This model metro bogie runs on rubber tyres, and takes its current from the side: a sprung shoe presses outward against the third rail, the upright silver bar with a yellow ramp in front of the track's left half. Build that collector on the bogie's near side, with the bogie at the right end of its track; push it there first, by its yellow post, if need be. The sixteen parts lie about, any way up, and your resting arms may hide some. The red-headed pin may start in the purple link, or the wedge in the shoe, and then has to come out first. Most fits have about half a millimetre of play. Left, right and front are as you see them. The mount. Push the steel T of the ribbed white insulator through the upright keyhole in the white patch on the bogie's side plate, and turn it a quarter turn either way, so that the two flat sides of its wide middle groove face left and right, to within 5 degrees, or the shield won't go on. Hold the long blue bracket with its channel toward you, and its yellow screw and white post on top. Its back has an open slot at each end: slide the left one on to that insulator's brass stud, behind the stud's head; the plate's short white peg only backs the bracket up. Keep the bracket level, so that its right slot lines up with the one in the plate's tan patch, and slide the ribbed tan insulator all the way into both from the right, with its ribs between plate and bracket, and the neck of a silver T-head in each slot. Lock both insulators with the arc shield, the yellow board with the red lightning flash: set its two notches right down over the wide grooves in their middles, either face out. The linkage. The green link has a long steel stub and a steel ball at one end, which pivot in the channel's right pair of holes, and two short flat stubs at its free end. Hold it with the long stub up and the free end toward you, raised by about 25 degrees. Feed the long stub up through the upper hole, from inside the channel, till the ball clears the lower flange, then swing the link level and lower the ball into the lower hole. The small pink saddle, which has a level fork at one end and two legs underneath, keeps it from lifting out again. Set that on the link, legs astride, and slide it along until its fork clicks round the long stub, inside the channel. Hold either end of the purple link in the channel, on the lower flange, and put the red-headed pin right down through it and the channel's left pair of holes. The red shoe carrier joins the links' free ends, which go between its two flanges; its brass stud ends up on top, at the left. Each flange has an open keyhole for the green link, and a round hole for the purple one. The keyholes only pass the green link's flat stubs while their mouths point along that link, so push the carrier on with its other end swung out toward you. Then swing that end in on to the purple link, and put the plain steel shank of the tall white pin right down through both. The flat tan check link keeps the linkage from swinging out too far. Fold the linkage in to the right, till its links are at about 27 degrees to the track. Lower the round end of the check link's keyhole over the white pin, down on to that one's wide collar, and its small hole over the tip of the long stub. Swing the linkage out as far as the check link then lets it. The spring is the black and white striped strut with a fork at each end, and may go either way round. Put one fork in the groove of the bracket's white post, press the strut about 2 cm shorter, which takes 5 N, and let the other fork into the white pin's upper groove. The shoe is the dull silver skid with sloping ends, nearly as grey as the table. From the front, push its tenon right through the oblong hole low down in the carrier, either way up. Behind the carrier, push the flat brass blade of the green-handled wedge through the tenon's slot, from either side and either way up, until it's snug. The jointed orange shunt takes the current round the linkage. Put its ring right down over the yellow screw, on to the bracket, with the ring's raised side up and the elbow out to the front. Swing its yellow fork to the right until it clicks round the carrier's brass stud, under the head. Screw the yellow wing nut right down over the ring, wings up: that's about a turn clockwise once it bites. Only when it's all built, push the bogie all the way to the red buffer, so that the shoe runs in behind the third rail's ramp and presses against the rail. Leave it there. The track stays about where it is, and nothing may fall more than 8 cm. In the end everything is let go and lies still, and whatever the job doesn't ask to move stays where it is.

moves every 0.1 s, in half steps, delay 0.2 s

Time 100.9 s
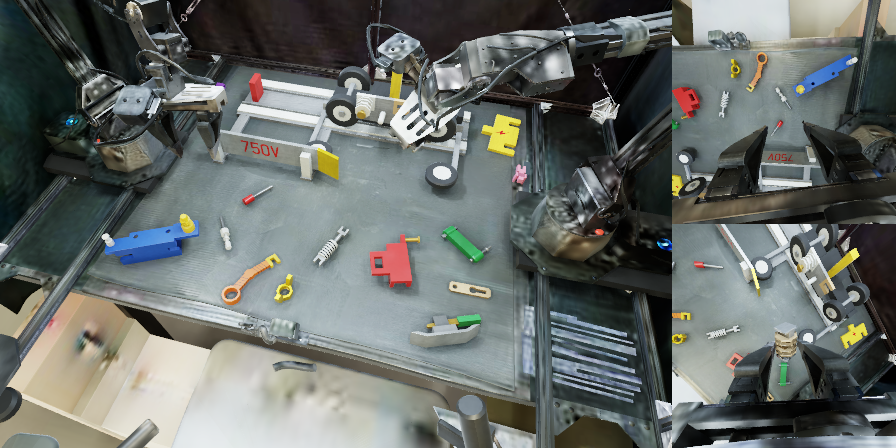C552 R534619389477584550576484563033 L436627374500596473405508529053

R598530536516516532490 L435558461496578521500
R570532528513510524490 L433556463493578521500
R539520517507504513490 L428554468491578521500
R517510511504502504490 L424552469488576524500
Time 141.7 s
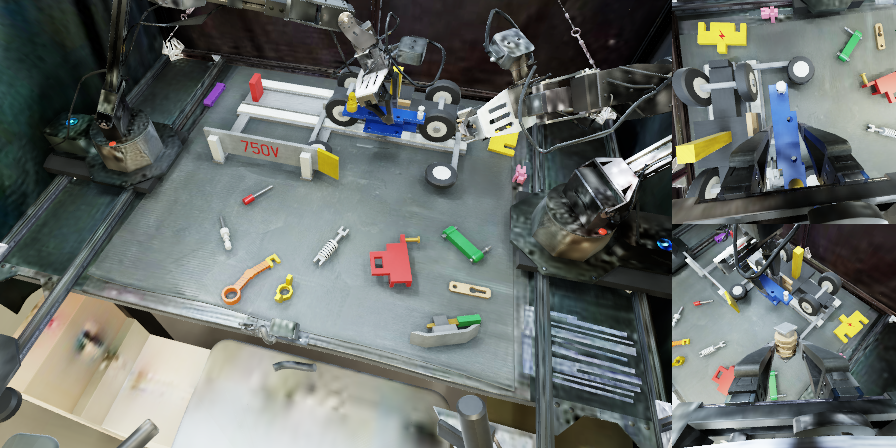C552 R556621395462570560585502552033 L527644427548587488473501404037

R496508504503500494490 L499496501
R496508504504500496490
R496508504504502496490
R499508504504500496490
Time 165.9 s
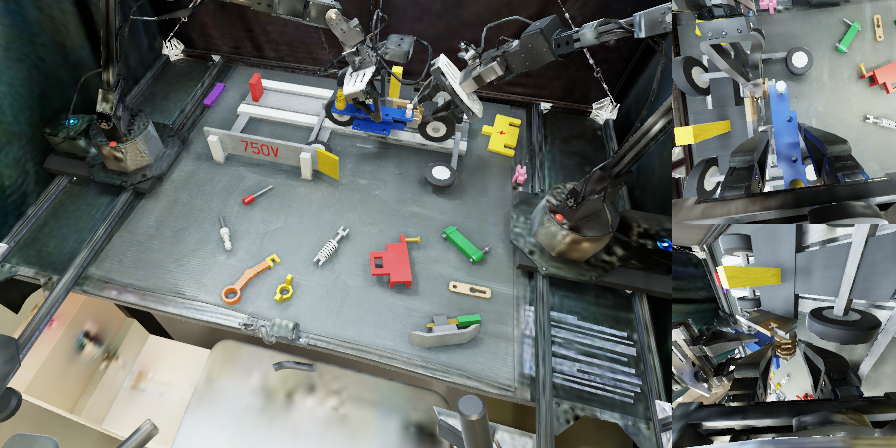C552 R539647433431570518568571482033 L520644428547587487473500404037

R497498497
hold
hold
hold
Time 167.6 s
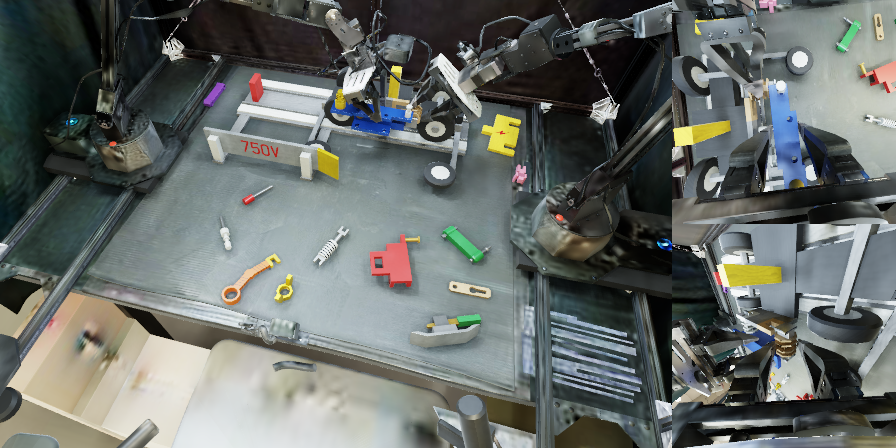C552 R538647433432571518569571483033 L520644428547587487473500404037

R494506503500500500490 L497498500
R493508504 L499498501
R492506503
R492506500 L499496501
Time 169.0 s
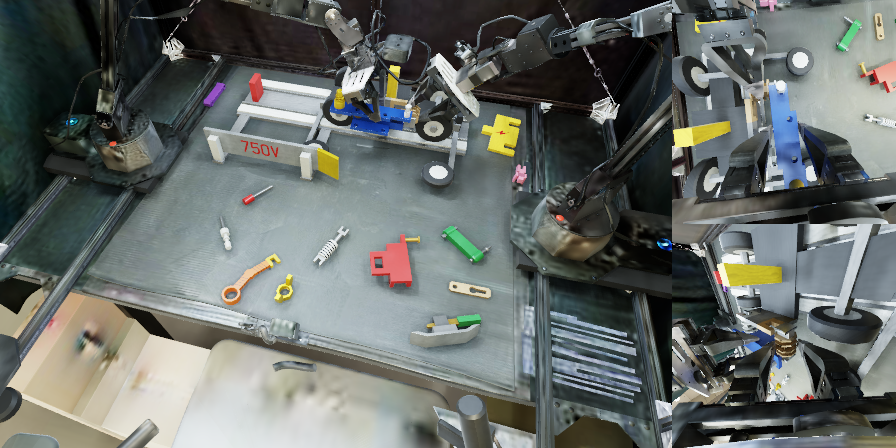C552 R537647433432571518569571483033 L520644428547587487474500404037

R496500499 L503498497
R496502499
R496500499 L503498497
R497502497
R496502499
hold
R497502497
R496502496
R497502497
R494502494497498503490 L500496497
R493504493496498502490 L498494496
R494504494 L497498497
R494508497499498499490 L497502500
R494506500499500499490 L496498502
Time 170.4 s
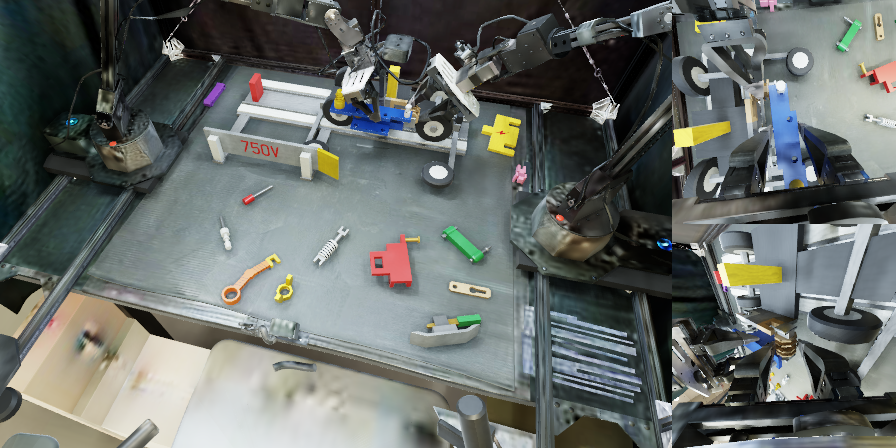C552 R537647433432571517569571484033 L520644428547587487474500404037

R494504503499502501490 L497496506
R493502502 L496496504
R494504500 L494498503
R493506496497500500490 L494500500
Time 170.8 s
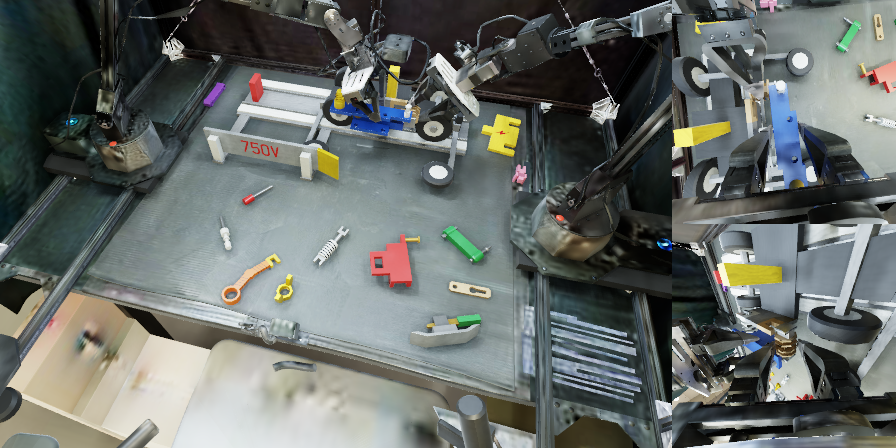C552 R537647433432571517569571484033 L520644428547587487474500404037

R491506492497498500490 L493500496
R493504493 L494498497
R491502495494498503490 L493496499
R493504499497500500490 L493498502
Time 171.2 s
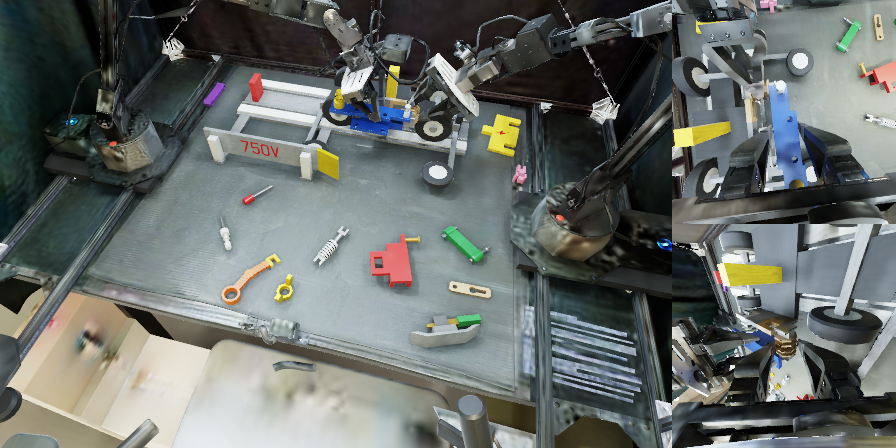C552 R537647433432571517569571484033 L520644428548587487474500404037

R494506503 L494498506
R494504500 L494498503
R494504497 L493498502
R494504497 L494498500
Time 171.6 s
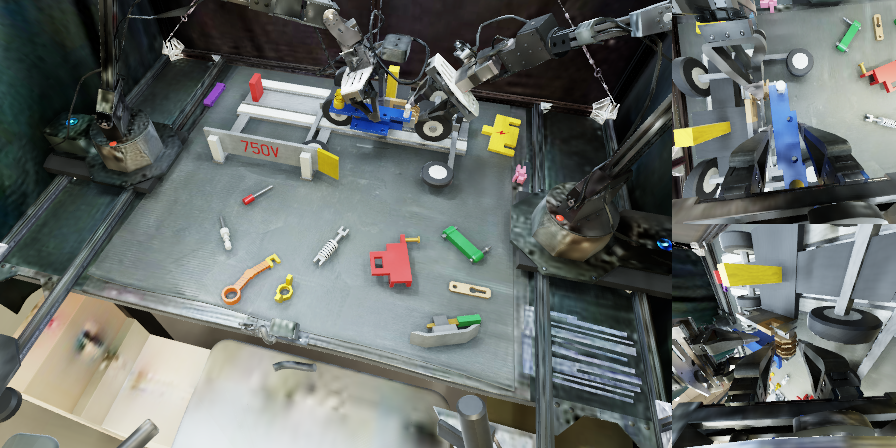C552 R537647433431571517569571484033 L519644428548587487474500404037

R496502496 L497498497
R496502496 L496500496
R496502496 L497500497
R494502494 L497498497
R494502497 L497498497
R494502497 L497498497
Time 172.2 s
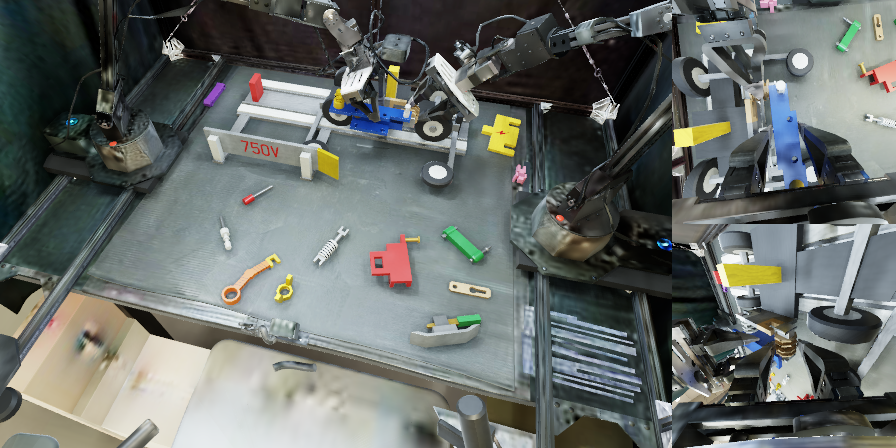C552 R537647433432571517569570483033 L519644428547587487473500404037

R494502497 L497498497
R493500496 L497498497
R494502497 L497498497
R496502496
R496502496 L497498497
R494502494 L497498497
R494500497 L496498496
R494500497
R494502497
R496500502 L496498502
R496502504499502501490 L497496503
R494504500500500500490 L496500502
R494506497500498500490 L494502497
R493504490497496500490 L494500494
R493500487494496503490 L493496487497502503490
R494502492 L494498492
R493502493497498500490 L496498496499500501490
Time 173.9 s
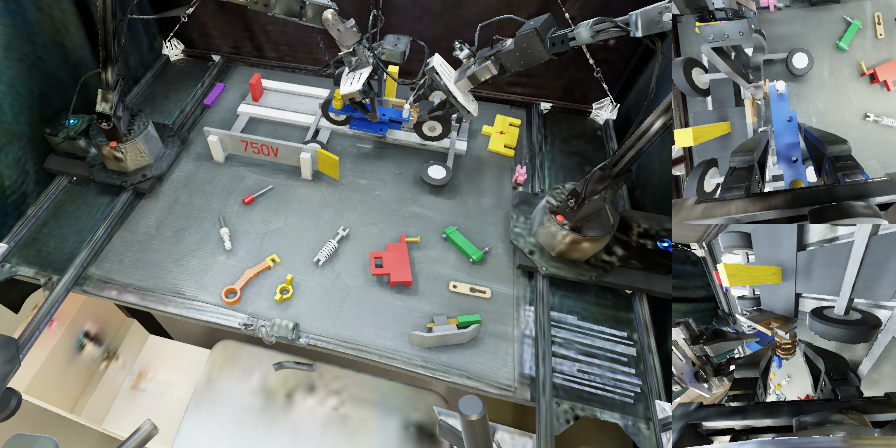C552 R536647433432571517569571483033 L519644428547587488473501404037

R496504502501500499490 L499500499
R497506506504502498490 L500500503501498499490
R499502504500502500490 L499496501
R497498500 L497496500499498499490
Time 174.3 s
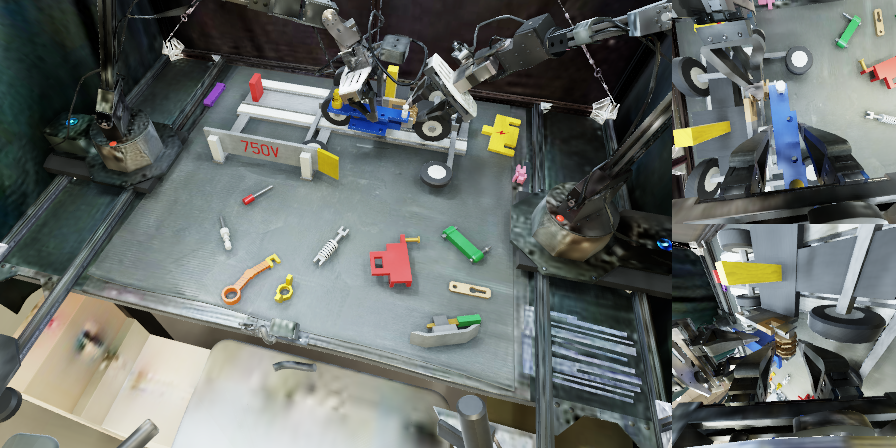C552 R536647433432571517569570484033 L518644429547588488473501404037

R497500494496500502490 L498494496497500500490
R497504492497496500490 L498498490
R497502494 L497498494
R499502499499500501490 L500498497
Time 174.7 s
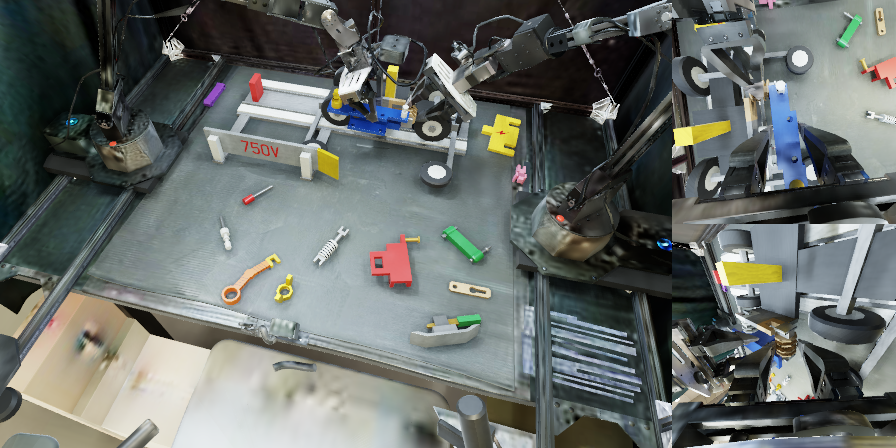C552 R536647433432571517569570483033 L518644428547588488472502404037

R499500499
R498500496
hold
L501496496
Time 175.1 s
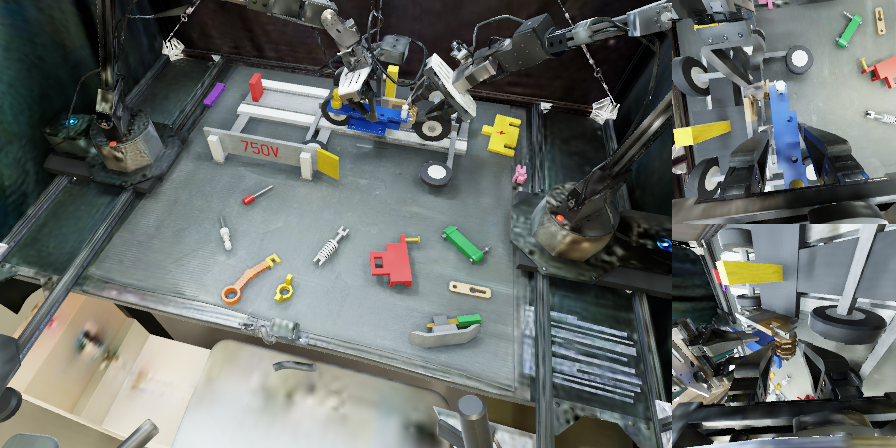C552 R536647433432571517569570484033 L518644428547588488472502404037

R498500496 L500498497
L501498496
hold
R498500496
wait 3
R501502496
hold
L501502496
hold
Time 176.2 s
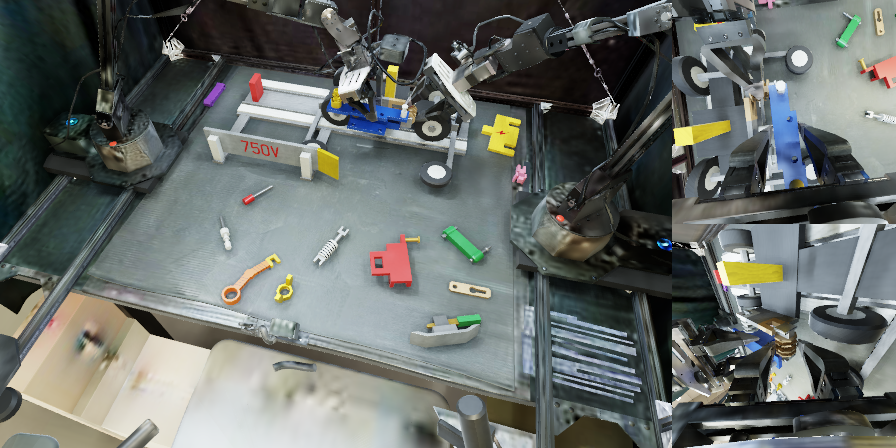C552 R535647433431571517569571483033 L518644429546588488473501404037

hold
R498502496 L500498497
R497502494499498501490 L498498496
R496504496500498500490
R494504500 L499502499
R494502503 L499502501
R493502504500502500490
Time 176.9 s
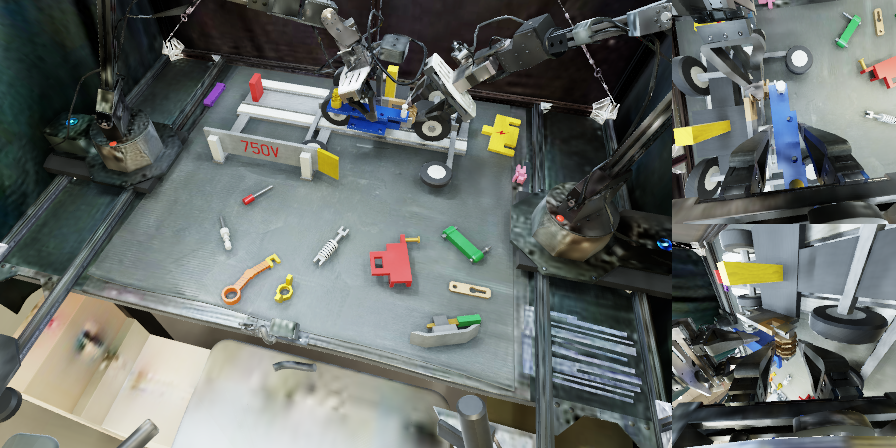C552 R535647433431570517568571483033 L518644429546588487473501404037

R493502504
R492502503501500499490
R489502500 L499498499
R489502497500496497490 L498500496
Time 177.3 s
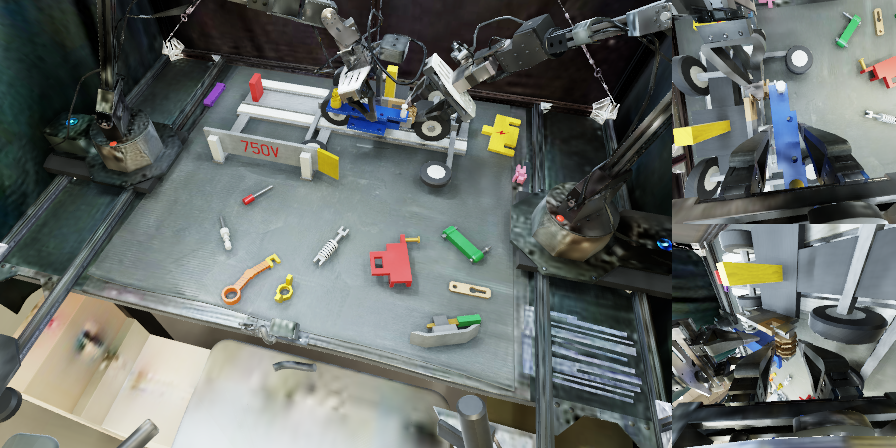C552 R535647433431570517568571483033 L518644429546588487473500404037

R489502497 L498498496
R489498500500496500490 L498498496
R487500502500498500490 L500496500
R489502503501498499490 L500500503
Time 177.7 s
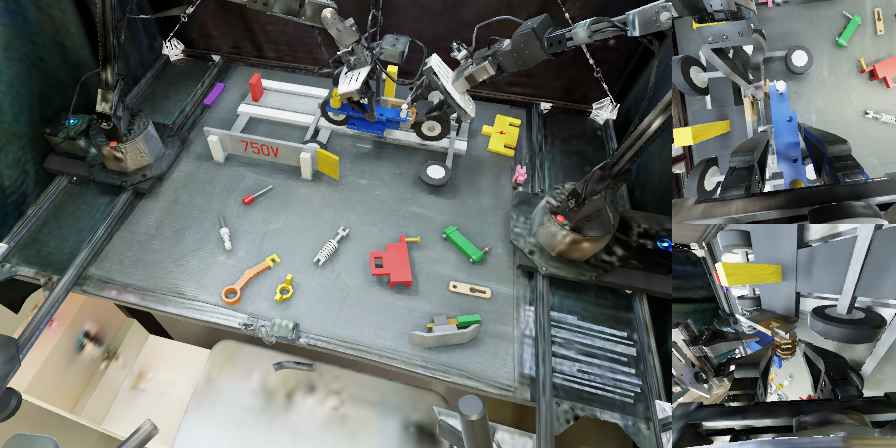C552 R535647433431571517568571482033 L518644429546588487473500404037

R487500505 L499500499
R489498503 L500498497
R489498500
R490496502 L500498497
R489496500
R490496502
R489498500
R487496502
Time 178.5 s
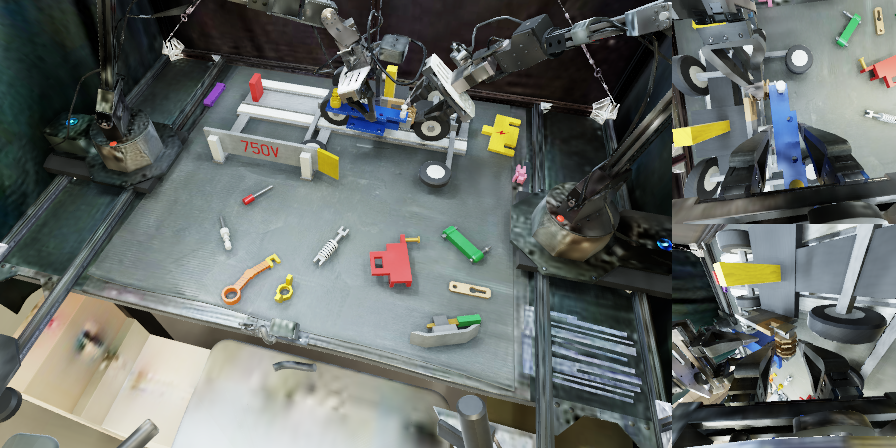C552 R535647433432571517569570482033 L518644429546588487473500404037

R487496502
R489496500
R489496503
R490496502
R490496502
R489496503
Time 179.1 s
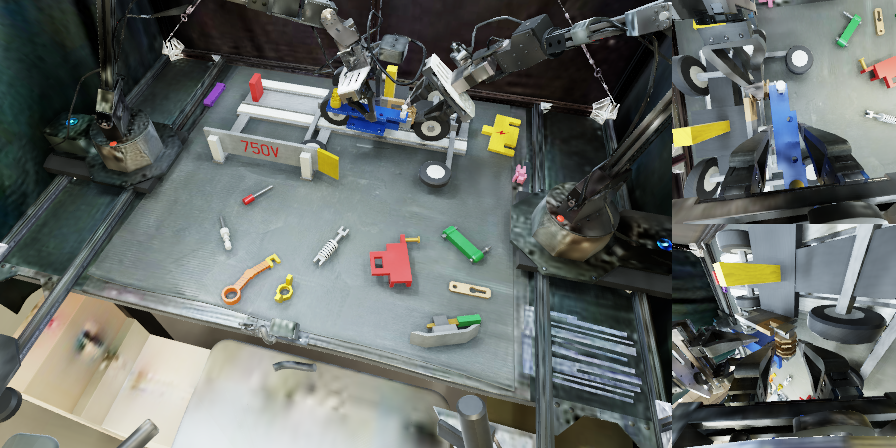C552 R535647433432571517569570482033 L518644429546588487473500404037

R489496503
R489496503
R489496503
R489496503
R489498500
R490496502
R490498499
R490496502
R489496500
R495488509503502503490 L500496506501498499490
R499482516503504506490 L500494508
R496482513503504506490 L500496506
R496484510 L499498504
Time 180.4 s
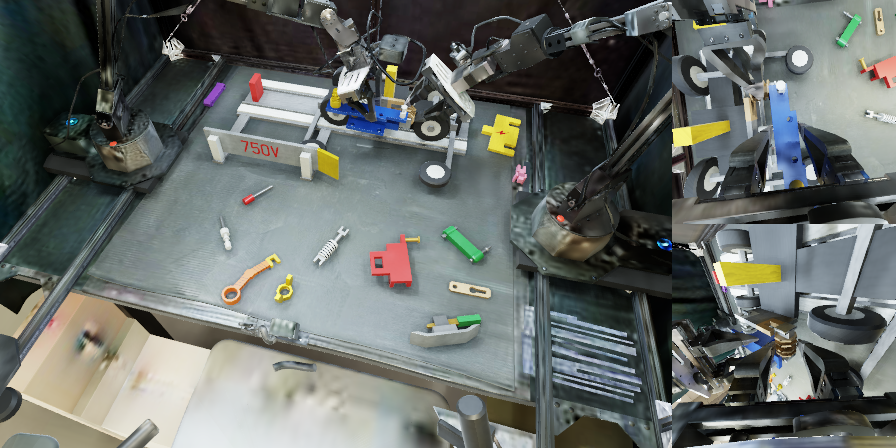C552 R535647433431571517569571482033 L518644429546588488473501404037

R496484507502502504490 L500496500497500500490
R497484503499500504490 L498494496
R497484506 L499496499
R497484509 L499496501
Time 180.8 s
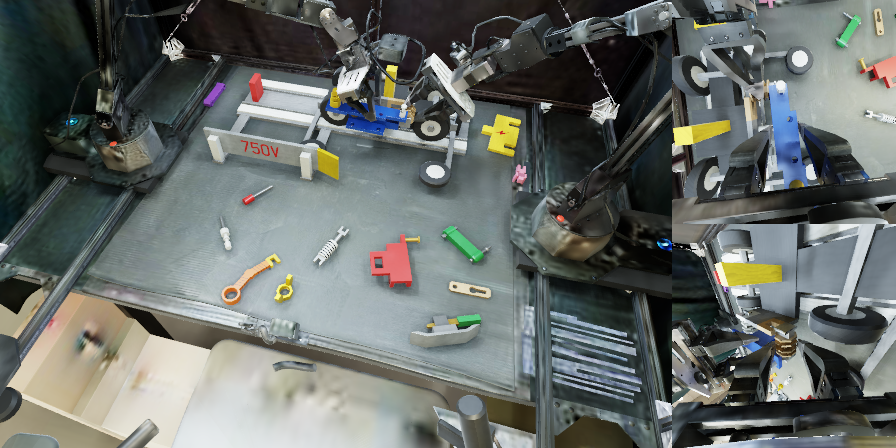C552 R535647433431570516568571482033 L517644429547587487473500404037

R499486513506502503490 L500498506500498500490
R499490516507504501490 L500500508
R500488514504504501490 L500498508
R500486511503504503490 L500496506
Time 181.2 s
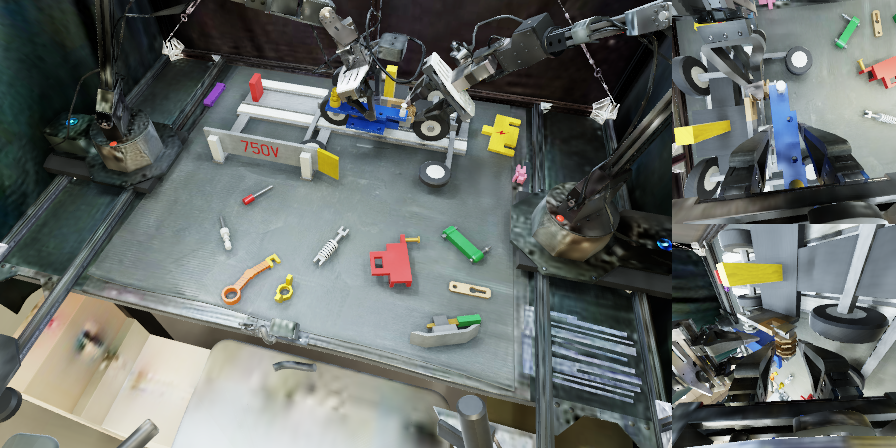C552 R535646433430570516568571482033 L517643429547587487473500404037

R499486507 L500498503
R499488504501500501490 L499500499
R499488507501502501490 L499498501
R500488511
R497492506 L500498503
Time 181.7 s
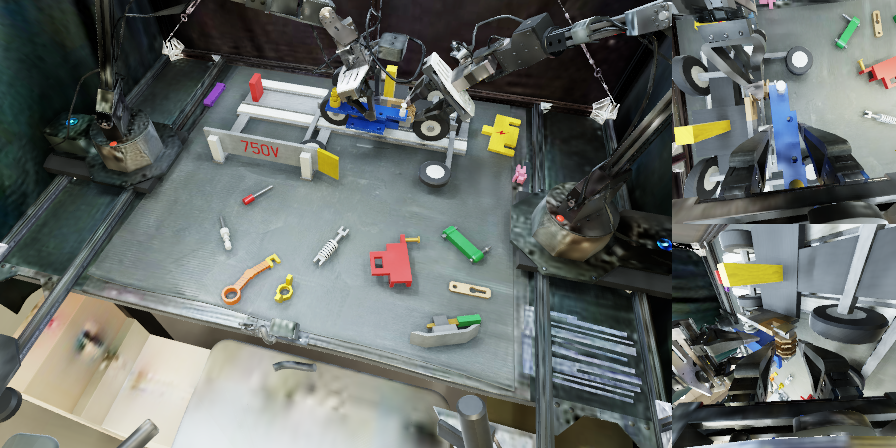C552 R535647433431570516568571481033 L517643429547587487473500404037

R496496502501500501490
R493500499
R494498500
R494498500
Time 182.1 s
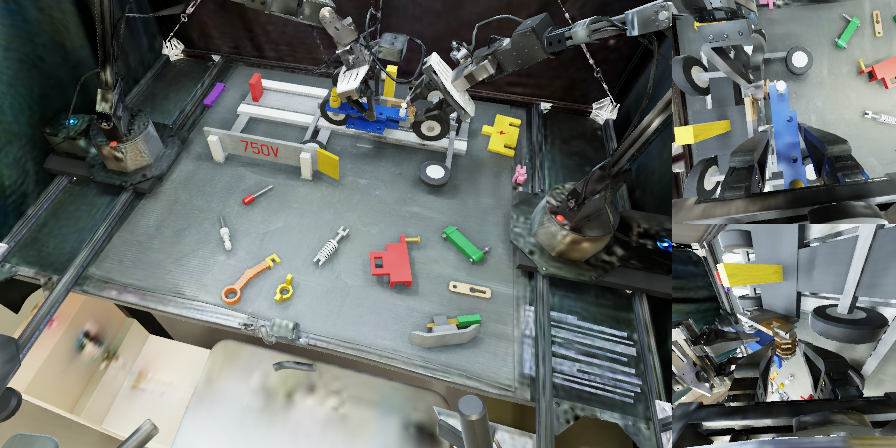C552 R535646433430570516568571482033 L517643429547587487473500404037

R494498500
R494500500
R494498500
R494498500
R494498500
R494500500
R494498500
R494500500
R496500499
R496498499
R494498500
R496500499
R494500494497498500490 L500496494
R490502490494496500490 L498498490497502500490
R491504495499496499490 L498498496
R491506497503496497490 L499504501500500500490
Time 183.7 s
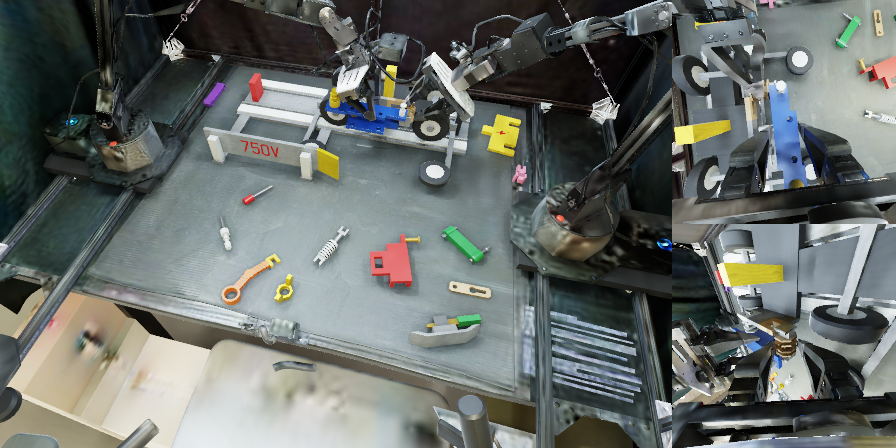C552 R535647433430570516568571481033 L517644429547587487473500404037

R492504503501500499490 L500500503
R493500507501502501490 L502498507
R493500504 L502498504
R493500502500500500490 L500498500
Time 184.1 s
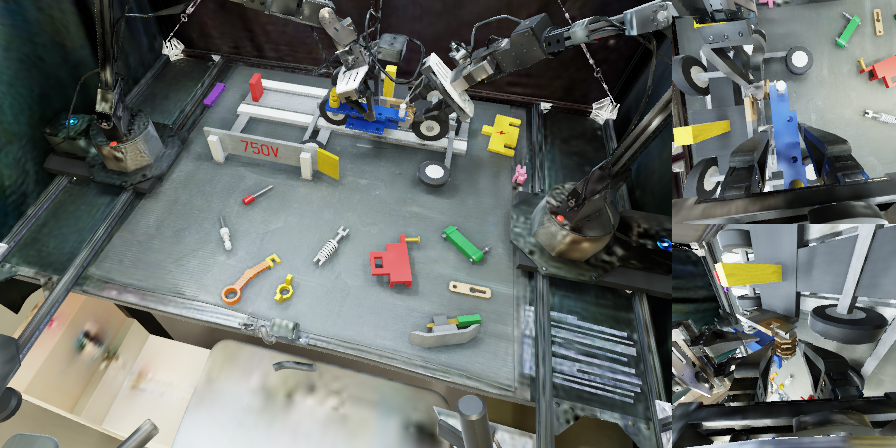C552 R534647433431570516568571482033 L517644429547588487473500404037

R493502496499498499490 L501498496
R490502490499496499490 L500500492
R490500493 L500498494
R490496496499496501490 L498494496497500500490
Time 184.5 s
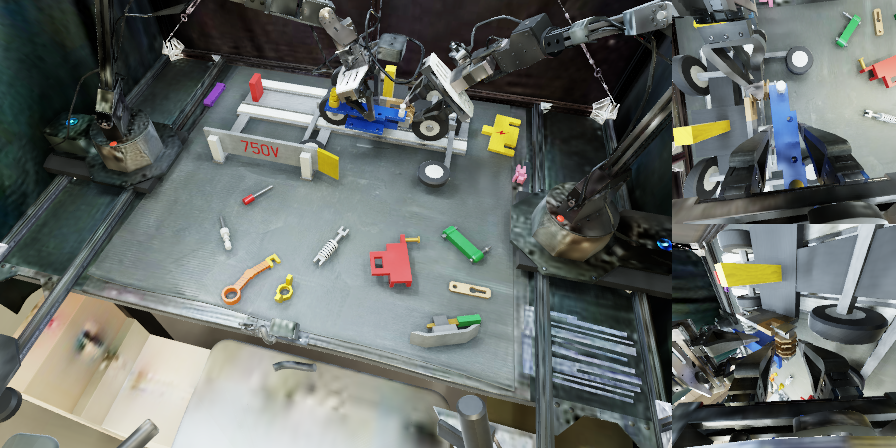C552 R534647433431570516568571481033 L517644429547588487473500404037

R492500500500498500490 L500496503500500500490
R493500504504500498490 L502500507
R493502502 L503498503
R493500499500498500490 L501498499
R494496500
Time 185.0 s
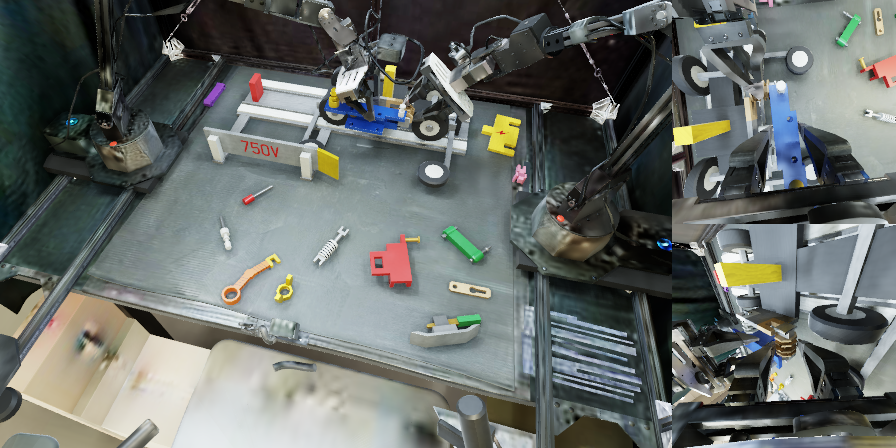C552 R534647434431571516568571482033 L517644429546588487473500404037

R494494500501500501490
R496496499 L504496498
R494496500
R494496500
R494496500 L503496500
R494496500 L504496501
R496494502
R494494500
R496494502 L501498501
R494496500 L501498501
R496496502 L501500499
R494494500
R494494500
R494494500
R494494500 L504498501
R496494502 L503496500
R494496500
R494496500
R496496504500502503490 L503496506
R495494511500504503490 L505496513500498497490
R493496504499502501490 L503496506
R493498502500500500490 L500498503501500499490
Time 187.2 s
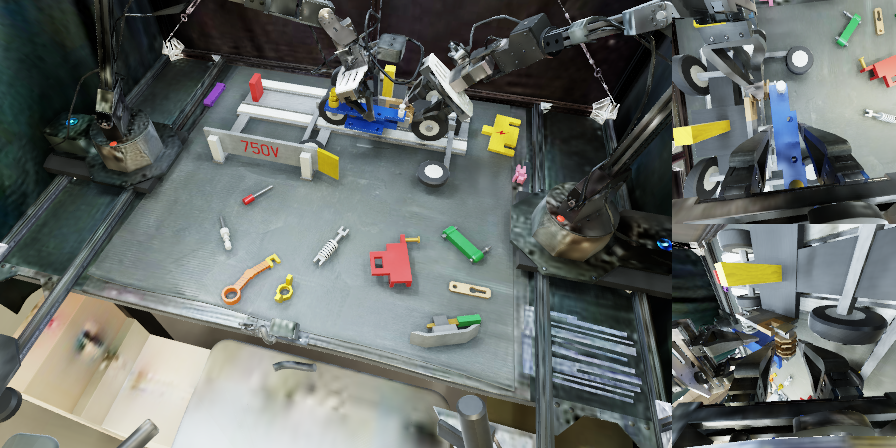C552 R534647434431571516568571482033 L517644429546588487474500404037

R491496497497498503490 L500494497499500499490
R488494489496496504490 L498492493497500500490
R489494495 L498494496
R490496496499498501490 L498496496
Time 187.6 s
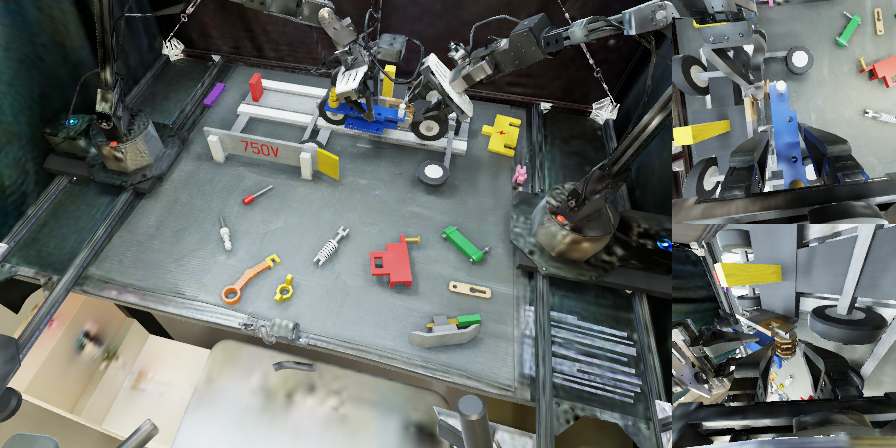C552 R534647434431570516568571481033 L517644429547588487473500404037

R490498504503500500490 L500498506500500500490
R490498510507502498490 L500502511501498499490
R489496509503502500490 L503496508
R489492506499502504490 L502494507
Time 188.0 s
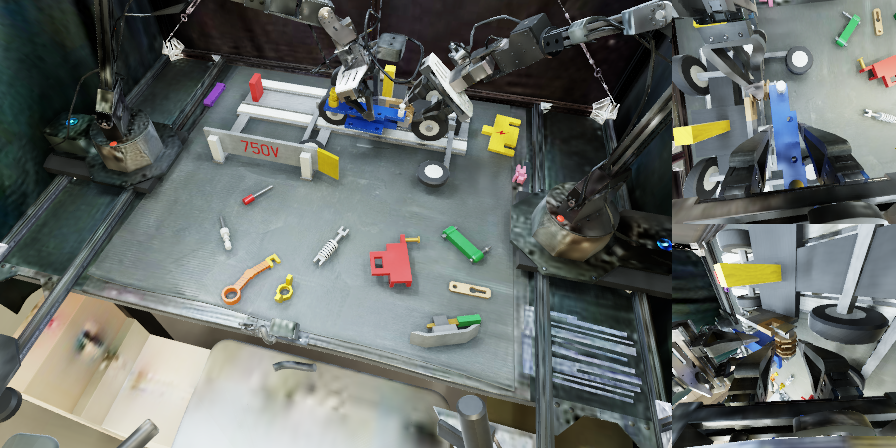C552 R534647434431570516568571481033 L516644429546588487473500404037

R489492500497500503490 L501494501500500497490
R489496495499496501490 L500496497
R487498493 L498498496499500499490
R489496497 L499496499
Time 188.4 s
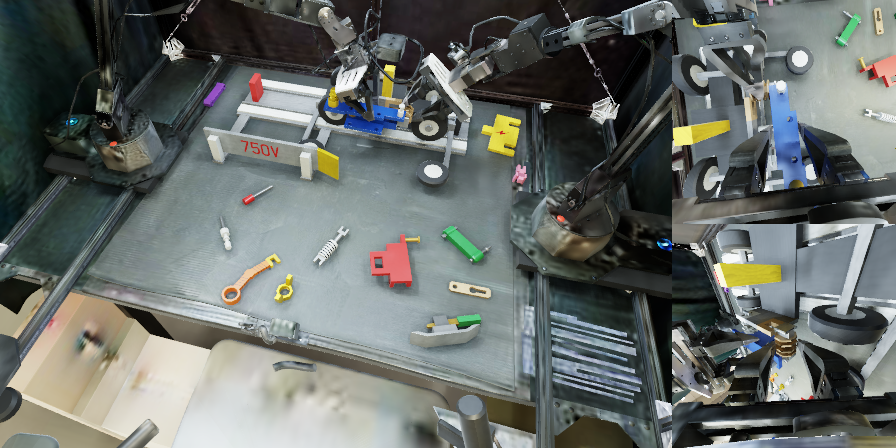C552 R534647434431570516568571481033 L516644429546588487474500404037

R487494502500500503490 L500496503
R490494502 L501494501
R490490502 L501496499
R492494500
R490492502 L501496499
R490490502
R490494502 L501494499
R490492502 L501496499
R490490502 L501494499
R489494500 L501496499
R490494502 L501496499
R490492502 L501494501
R490492502 L500496497
R489492500
R490490502 L501494499
R490492502 L501496499
R490492502
R490494502 L501494499
R489492500
R490492502 L501496499
R489490497497498503490 L500492494
R486488489494496506490 L497490492496500499490
R487492496497496503490 L498492496497500500490
R487496502503498500490 L499498501500500500490
R490494507504502501490 L500496508501498499490
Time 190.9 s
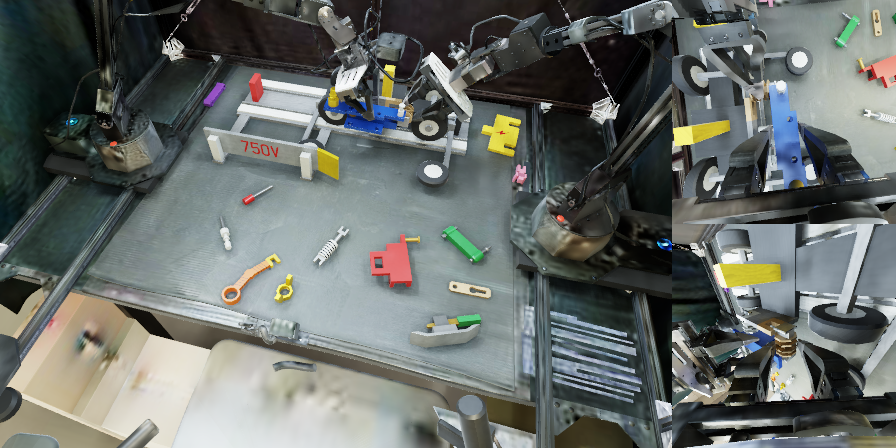C552 R534647434430570515567571480033 L516643429547587486474499404037

R490490513503504503490 L502494513
R490490510 L502494507
R490492507500502503490 L502496504
R487494499500498503490 L499496499
